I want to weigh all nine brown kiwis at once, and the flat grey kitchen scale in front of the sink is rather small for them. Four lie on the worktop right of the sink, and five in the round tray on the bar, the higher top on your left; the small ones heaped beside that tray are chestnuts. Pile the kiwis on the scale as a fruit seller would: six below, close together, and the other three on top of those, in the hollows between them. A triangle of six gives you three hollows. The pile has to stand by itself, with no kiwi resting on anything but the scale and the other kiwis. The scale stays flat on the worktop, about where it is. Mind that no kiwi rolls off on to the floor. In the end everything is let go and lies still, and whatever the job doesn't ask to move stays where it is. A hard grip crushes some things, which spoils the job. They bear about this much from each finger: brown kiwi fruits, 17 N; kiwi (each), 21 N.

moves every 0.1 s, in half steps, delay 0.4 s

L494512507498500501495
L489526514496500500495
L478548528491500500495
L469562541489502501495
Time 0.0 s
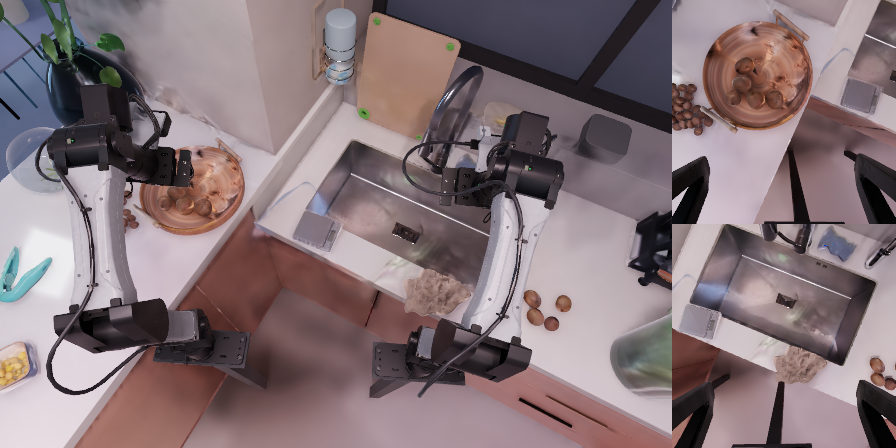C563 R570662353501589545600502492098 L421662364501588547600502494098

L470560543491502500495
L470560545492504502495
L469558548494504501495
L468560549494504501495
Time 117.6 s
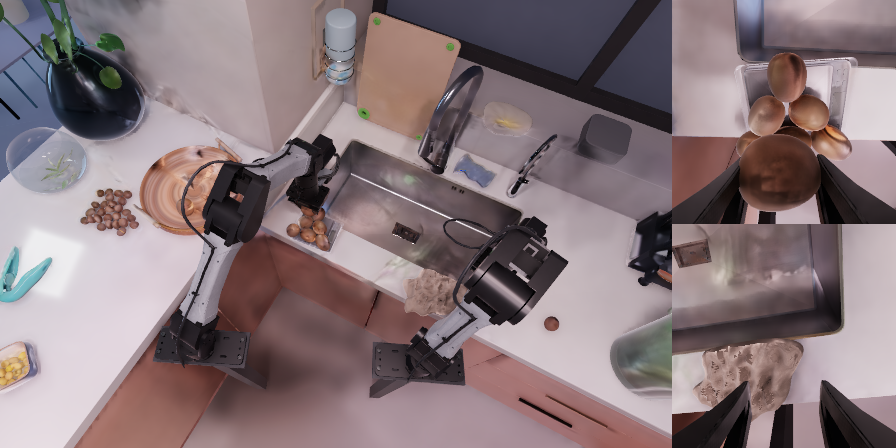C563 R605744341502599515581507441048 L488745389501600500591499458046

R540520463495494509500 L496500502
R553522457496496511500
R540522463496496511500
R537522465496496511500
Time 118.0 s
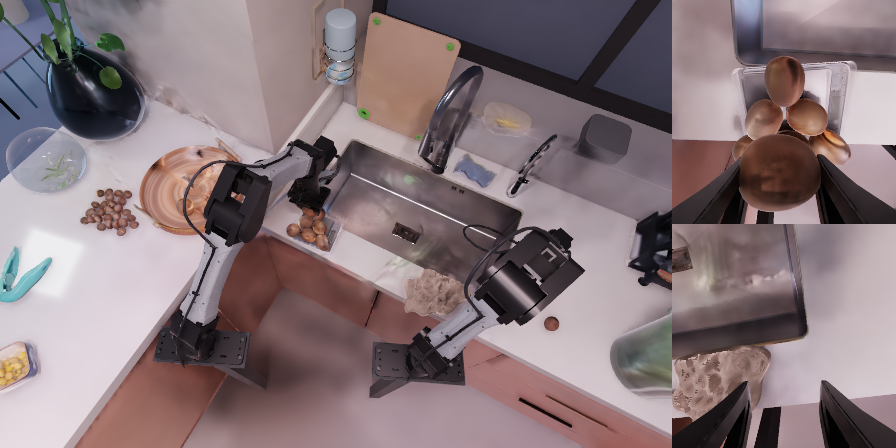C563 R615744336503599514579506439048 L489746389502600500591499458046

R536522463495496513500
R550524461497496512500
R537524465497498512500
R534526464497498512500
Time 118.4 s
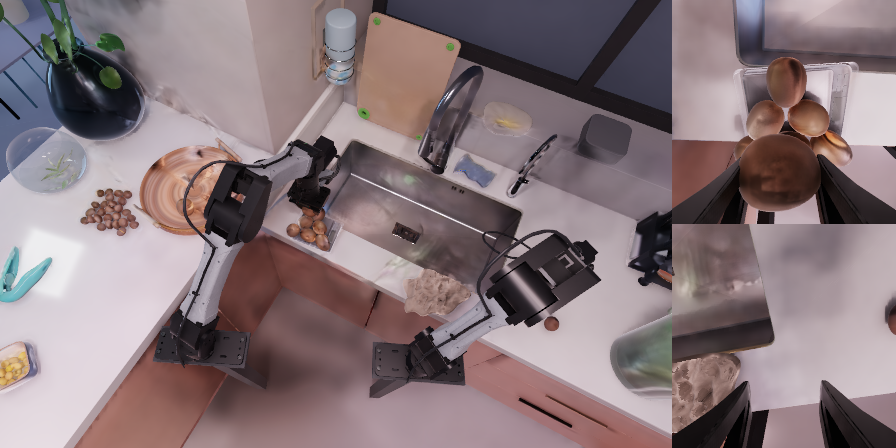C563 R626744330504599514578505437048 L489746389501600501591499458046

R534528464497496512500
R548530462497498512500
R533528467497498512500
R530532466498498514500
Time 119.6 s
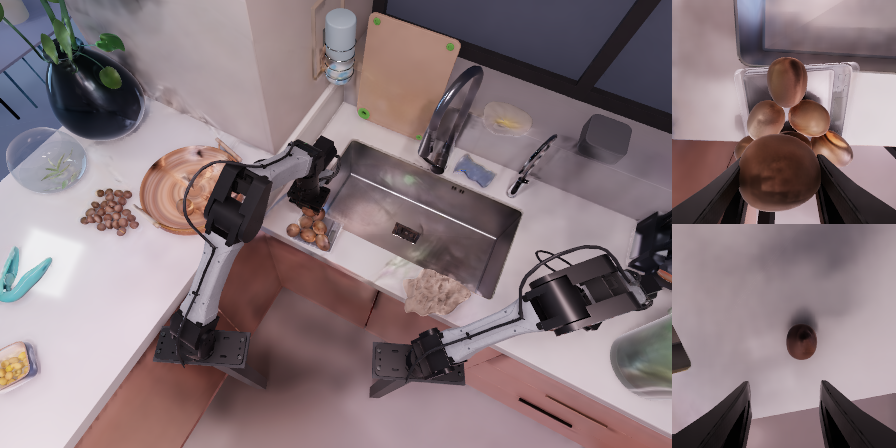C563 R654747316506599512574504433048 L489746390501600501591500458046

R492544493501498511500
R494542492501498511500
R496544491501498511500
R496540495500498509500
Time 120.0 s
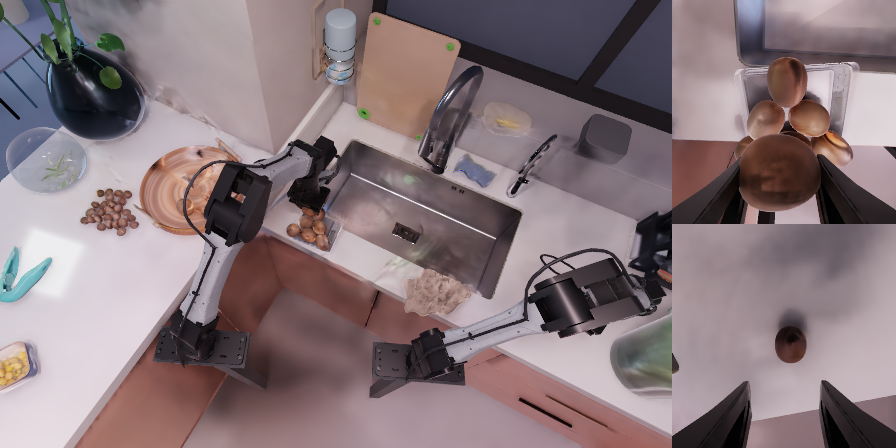C563 R656749315505599511574504432048 L489746390501600501591500458046

R490536498500496509500
R488530497502496508500
R488530499502496508500
R488530499502496508500
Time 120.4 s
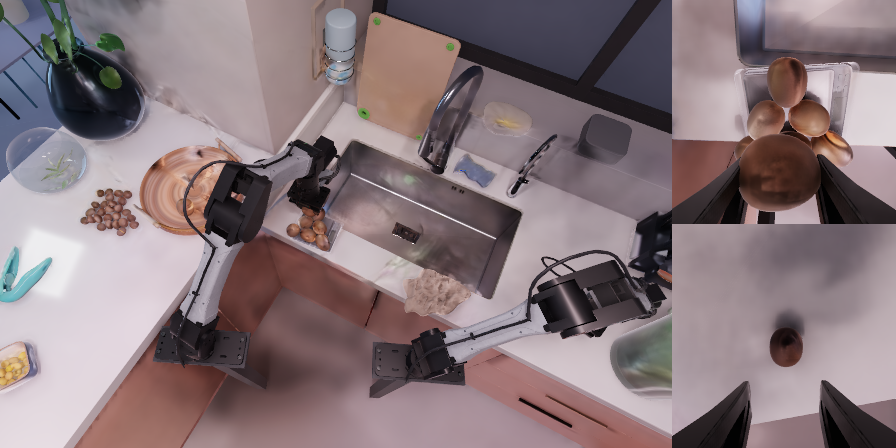C563 R658752314504599511573505432048 L489746390501600501591500458046

R487530500502498508500
R488526499502498508500
R491516500
R496506500
hold
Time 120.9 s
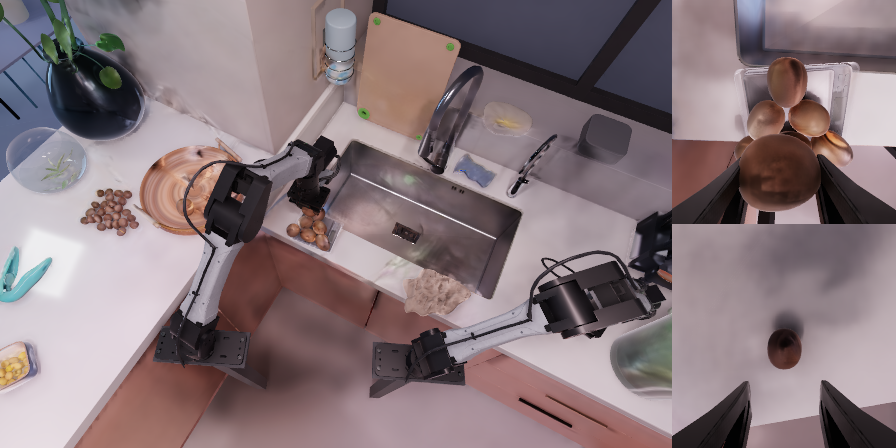C563 R657753314503599511573505432048 L489746390501600501591500458046

hold
hold
R502514504 L502514499
R503530505 L504530500
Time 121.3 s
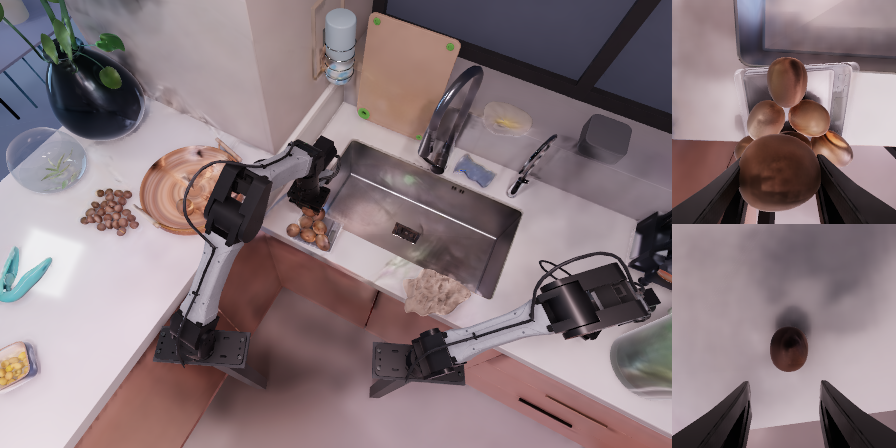C563 R656756313500599512574508433048 L489746390501600501591500458046

R503546507 L504540500
R504552509 L505542502
R506542508 L505534502
R508532507 L507524506
R511524508 L509518505
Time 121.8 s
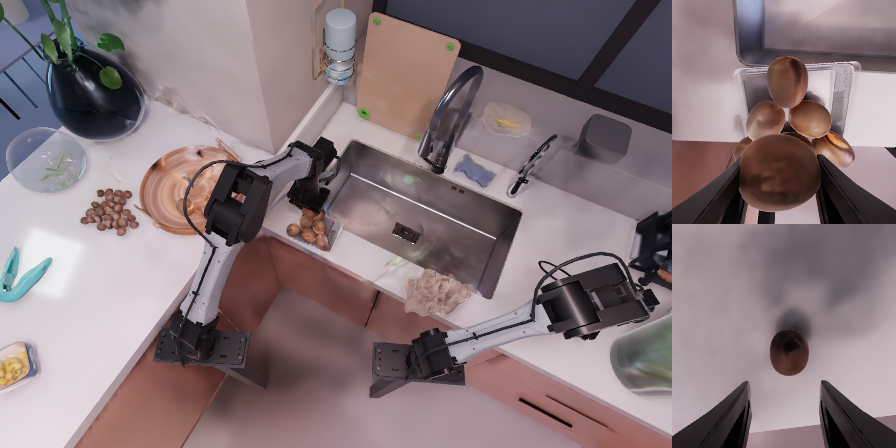C563 R656758313499599512574508433048 L489748389501600501591500458046

R509520509 L508518503
R506520508 L506518504
R503518507 L505516502
R502518508 L505514502
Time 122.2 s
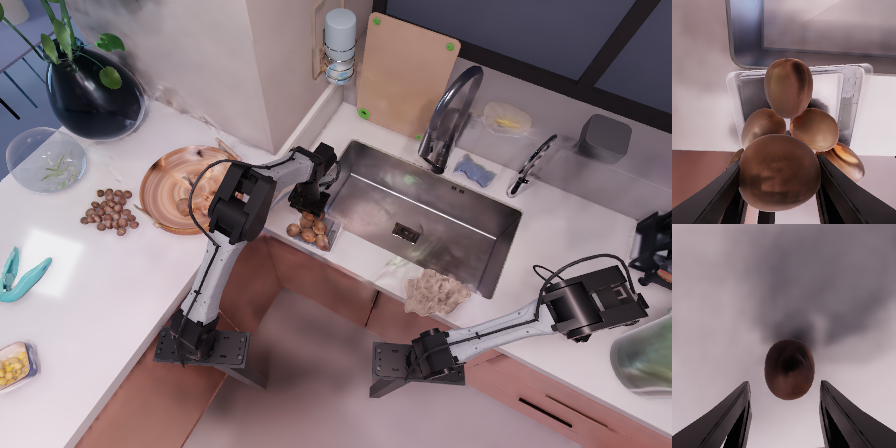C563 R656765313498599512574509433048 L489753389500600500591500458046

R502518508 L505514502
R502518508 L504512500
R500512509 L504510500
R500508509 L504506500
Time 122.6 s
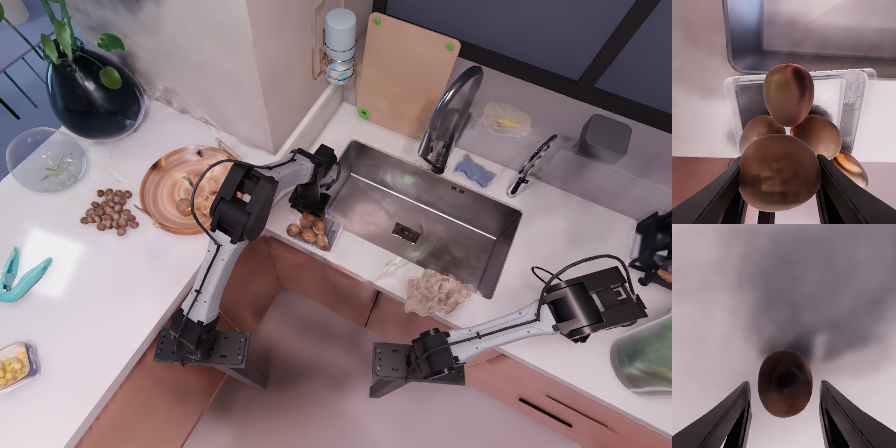C563 R657768314499599512574509433048 L489755390501600501591500458046

R500504509 L504504500
R500502509 L504506498
R500502509 L504504498
R500502509 L504504498
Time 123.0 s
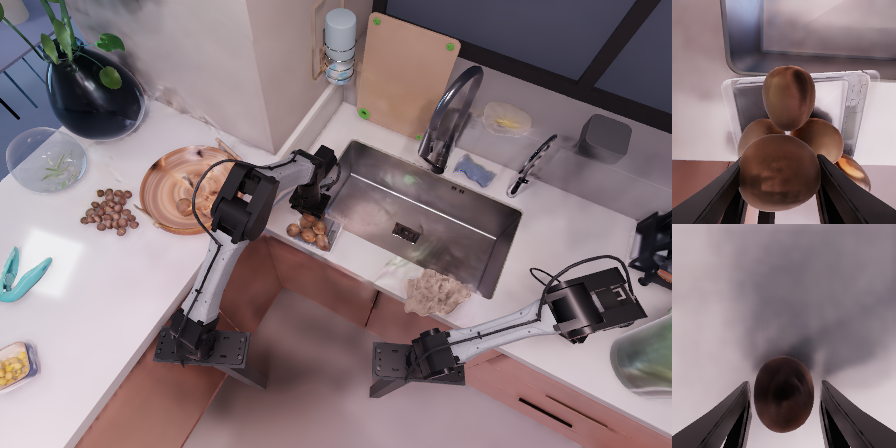C563 R657770314499599512574508433048 L489756390501600501591500458046

R499502507 L504502498
R497504504
hold
hold
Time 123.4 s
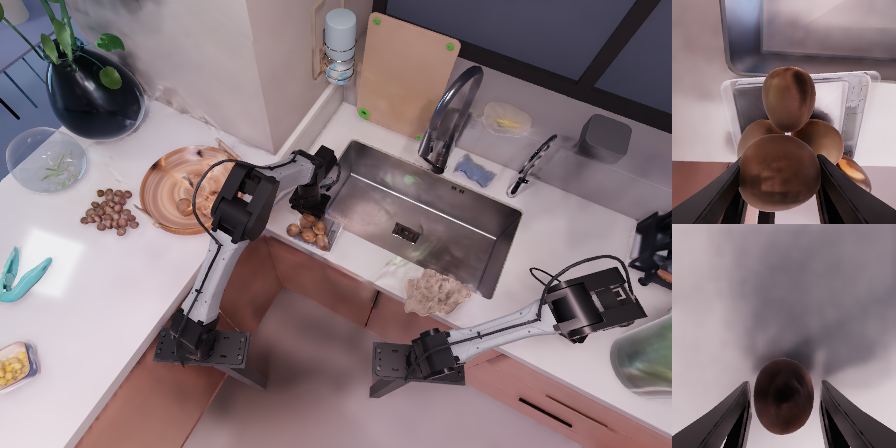C563 R657770314500599512574508433048 L489756390501600501591500458046

hold
hold
hold
hold
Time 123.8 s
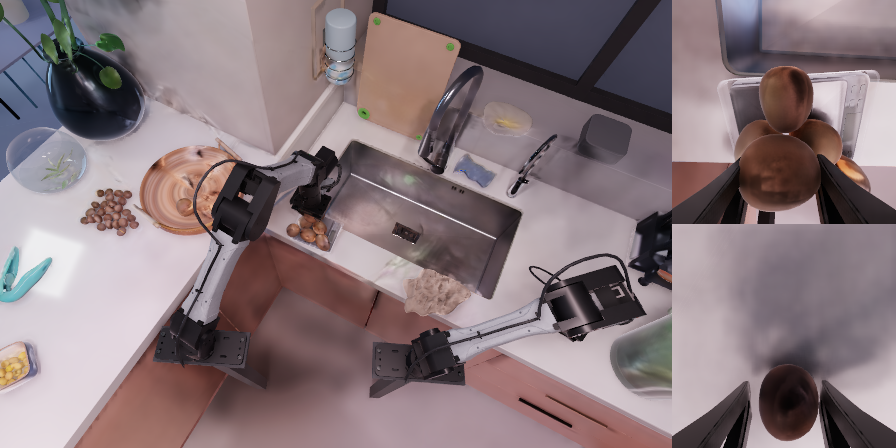C563 R657770315500599512573508433048 L489756390501600500591500458046

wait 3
R498500496498500501495 L501500502500500500514
R496502497498500501495 L501500502500500500507
R497502499498500501495
R497502499498500501495
R499500498498500501495
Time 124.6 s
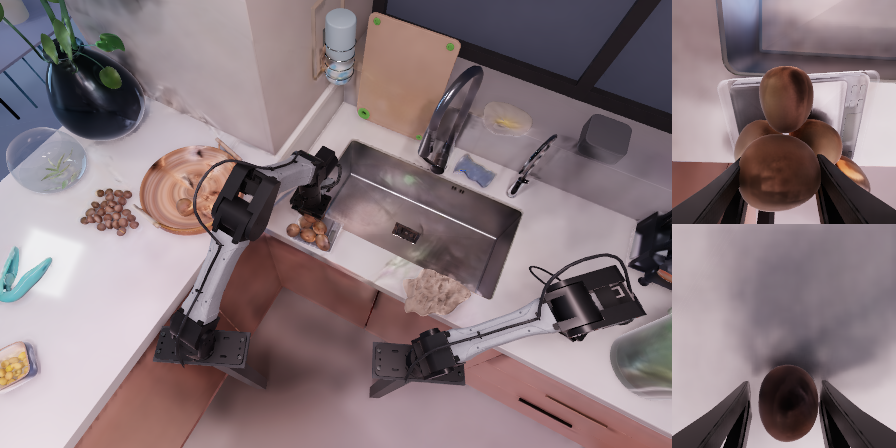C563 R657770315500599512573508432047 L489756390501600500591500458048

R499500498498500501495
R497500499498500501495 L502498504
R499500498498500501495 L502498504
R499500498498500501495
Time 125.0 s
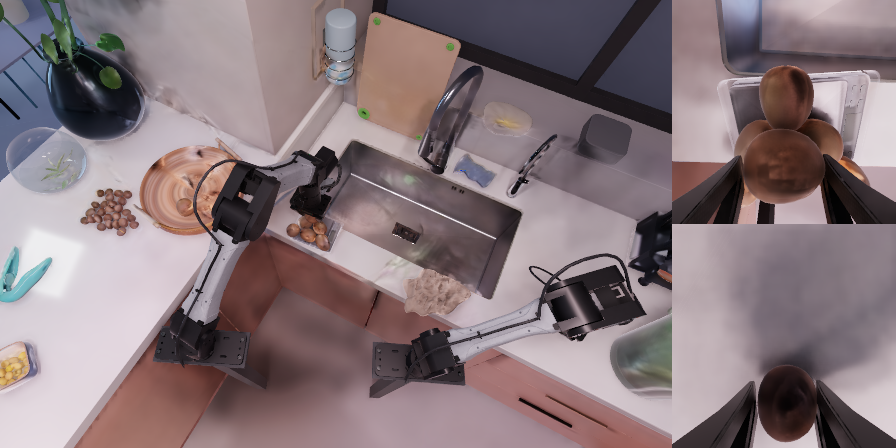C563 R657770315500599512573508432040 L489757390501600500591500458053

R499500498498500501495
R497500499500500500507
R504488500501500497500 L502486504502500499500
R510476502502500495500 L503474507505500497500
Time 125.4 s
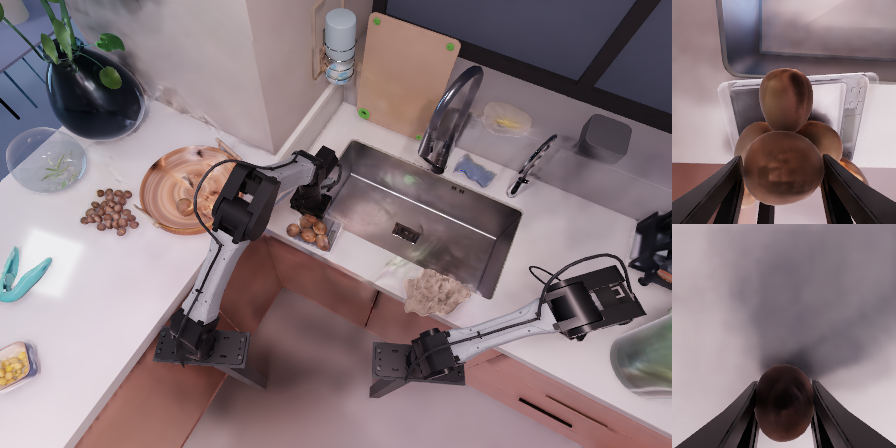C563 R657770315500599512573508432036 L490756390501600501591500458053

R510458502 L503458507505500497500
R510442502 L503442505505500497500
R508416503502500495500 L500418504505500497506
R509392505503498492500 L498394505505500497506
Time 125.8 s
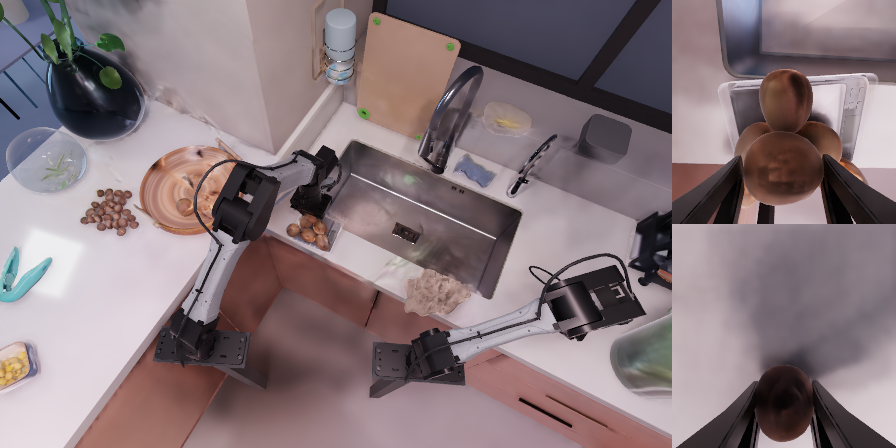C563 R657770315500599512573508432035 L490756390501600501591500458053

R487368519504490489500 L475364503507496497500
R459358530504482489500 L452346501507492497500
R431386537503478492500 L432358492504490498500
R420418538502476495500 L418380490500488500500
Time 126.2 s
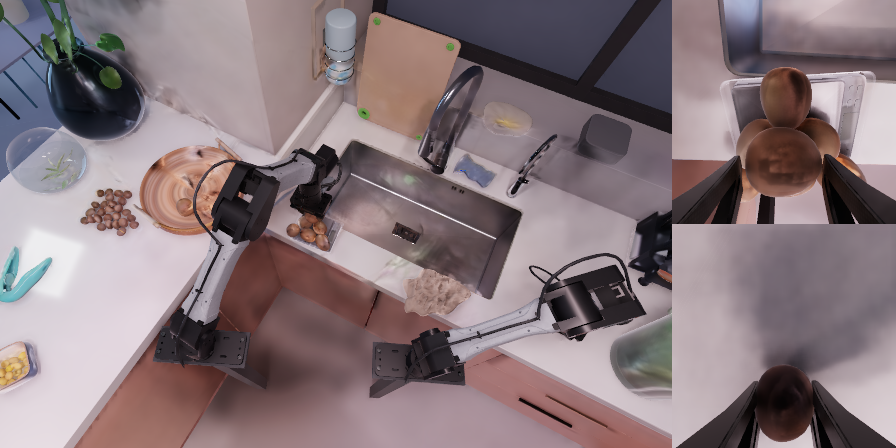C563 R656768315498599511573509432035 L490754390500600500591500458057

R421444533503478496500 L414406483496490502500
R448462520503484496500 L438440476495496503500
R456460523506484493500 L433450472495498503500
R454458529506484490500 L426450471496498502500
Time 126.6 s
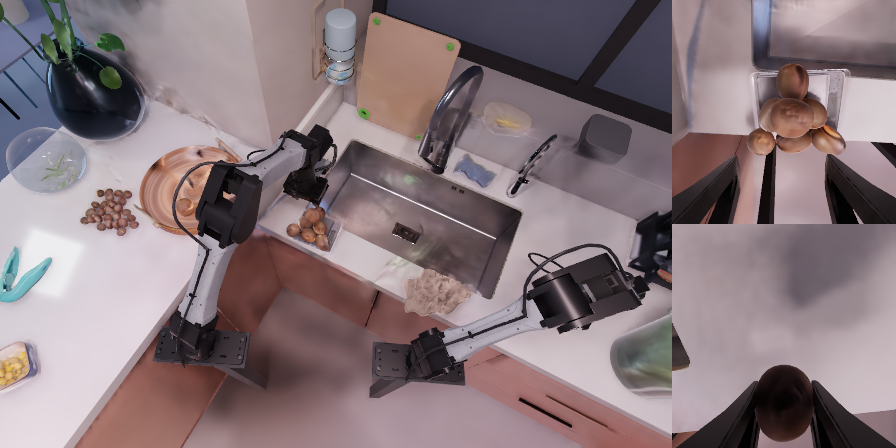C563 R649752319500599512578507437035 L486735392503600505592499461058

R439456535506482488500 L412444473496496502500
R461458534507484488500 L428448483
R463460535509486487500 L428452483502498499500
R461464534509488487500 L423462477500498500500
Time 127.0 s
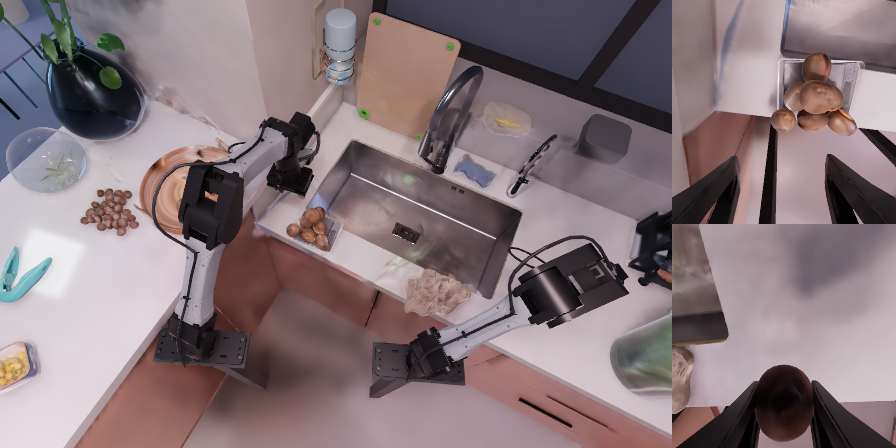C563 R636750322495599510582510444035 L476727391502600503594499467058

R439464535508486489500 L411464471
R458464533508490489500 L429464481500498500500
R462464536510490489500 L427464481
R457466536510490489500 L425468478502500499500
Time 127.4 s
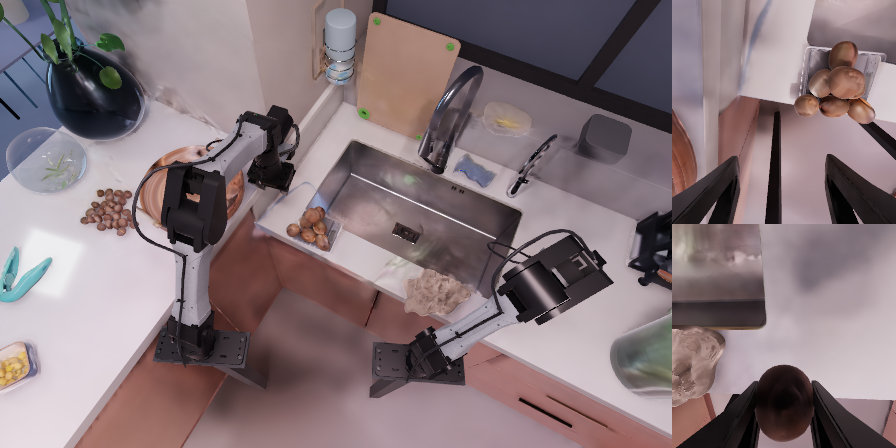C563 R625748326494599509587510452035 L465722391501600503596500471058

R440468537509488491500 L414470472500500500500
R456468534509490491500 L430470478
R457470536509492491500 L431470480502500499500
R453470536509492491500 L429472476502500499500
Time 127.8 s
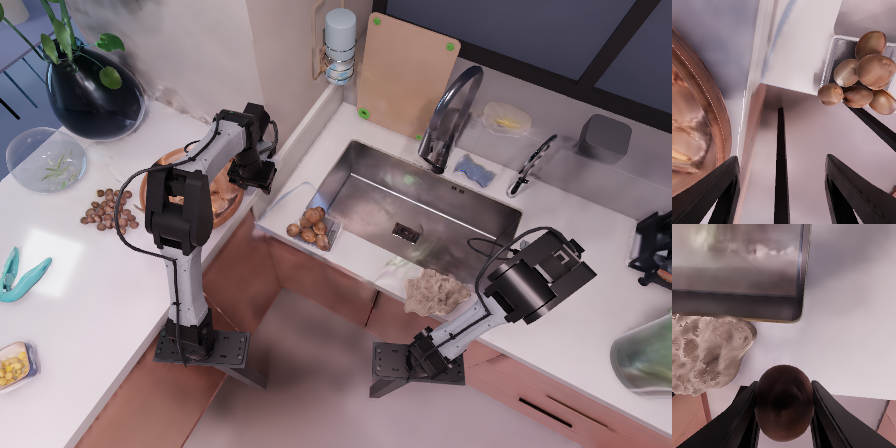C563 R615746330494599509591510459035 L454720390501600502597500475058

R436470537507490492500 L416472471500500500500
R452472534510492493500 L432472477
R455472530510494493500 L432472477500500500500
R448474531508494494500 L430474473500500500500
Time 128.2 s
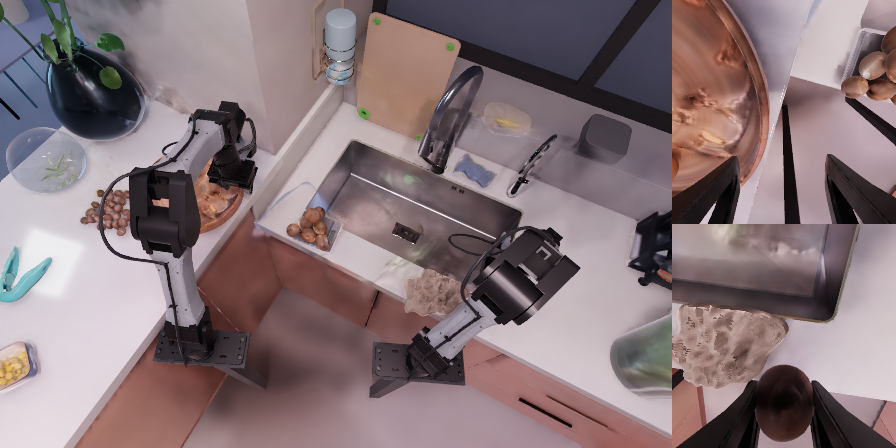C563 R605744335493599509593509466035 L442718389501600502598500478058

R436472537508490494500 L418472472500500500500
R450472535511492495500 L433472474
R452474529509494496500 L434476474502500499500
R445474528507496497500 L433480474502502499500
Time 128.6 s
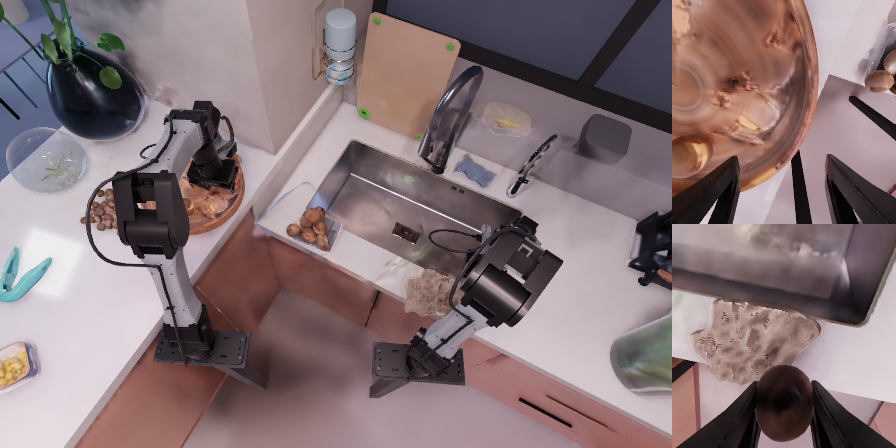C563 R594743339493599508596509472035 L431717388500600502598500482058

R429474536507492497500 L424482474502500499500
R445476528508494498500 L437482475
R448476525508496498500 L457492479503502501500
R443476525508494498500 L472502482501504502500
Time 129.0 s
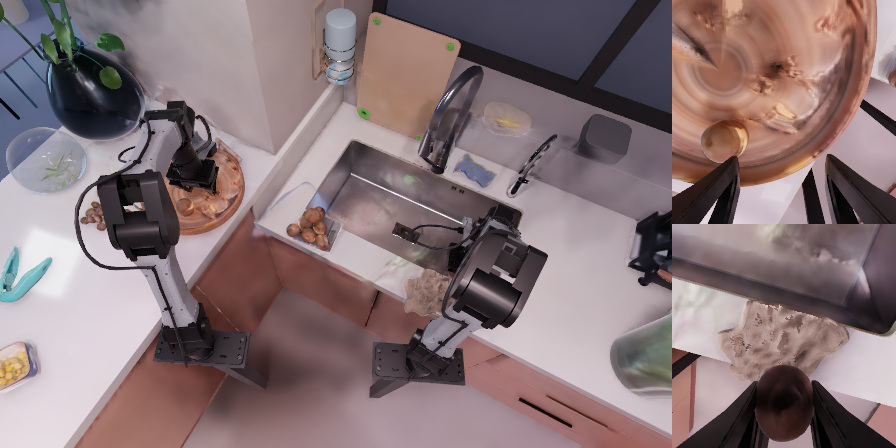C563 R584741343494599508598508479035 L419716386500600501599500486058

R427472532508490498500 L474512483500504500500
R444474527508492498500 L478508486
R448472531508496498500 L483504488
R446468539510496498500 L493502490
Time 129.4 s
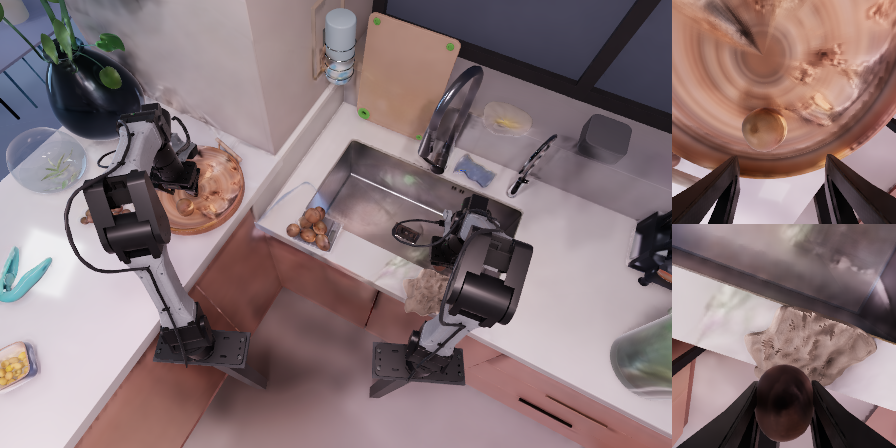C563 R574740348493599508599508486035 L409717385500600501599500489058

R432466548511492499500 L498502490
R447468543511494499500 L498502487
R450474539509496500500 L498502487
R443478538506494499500 L499498489
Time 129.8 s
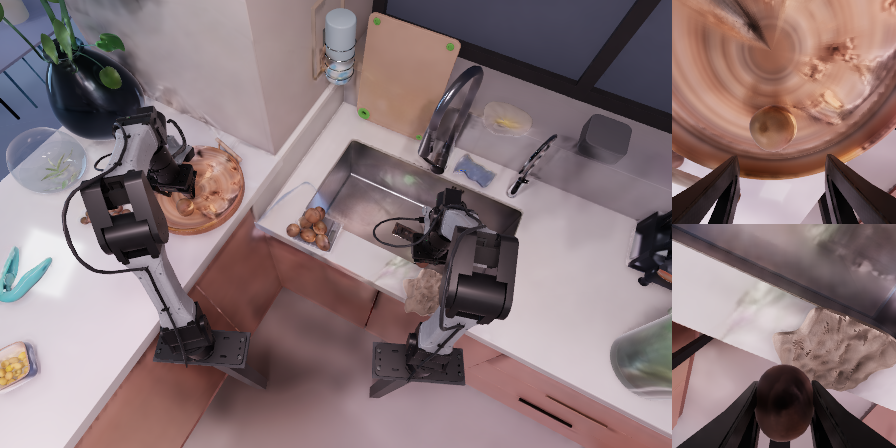C563 R563740350493600505599508493035 L407718384500600501599500489058

R428478543504490500500 L497492495
R443478538507492501500 L497490499
R445478537507494501500 L497490499
R442478536505494502500 L500490500
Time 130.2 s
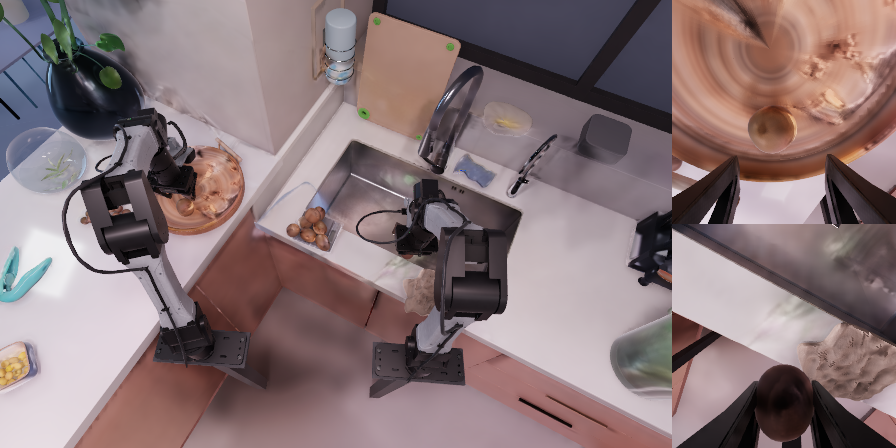C563 R553737355493599507600507500035 L407719383500600500599500488058

R428476545505490502500 L500492500
R441478539507492501500
R442476536507492501500
R438478534505492502500
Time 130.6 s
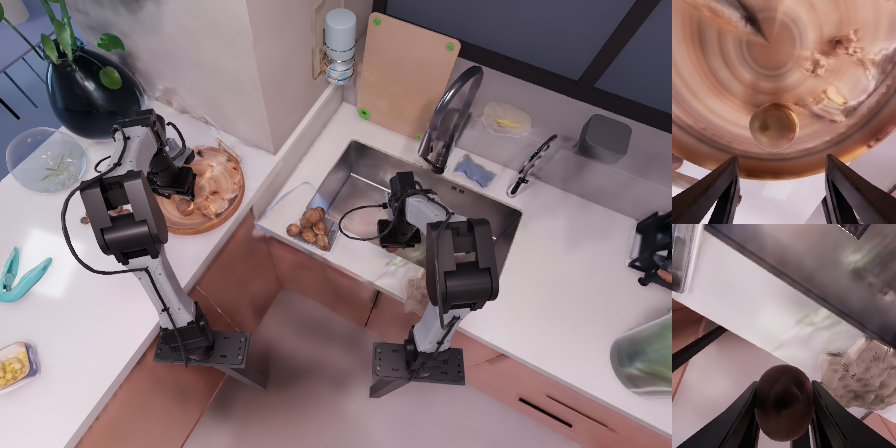C563 R542736359492600506599507507035 L406719383500600501599500487058

R425476542505490502500
R439478535506492504500
R441478535505492502500
R438478534504492503500
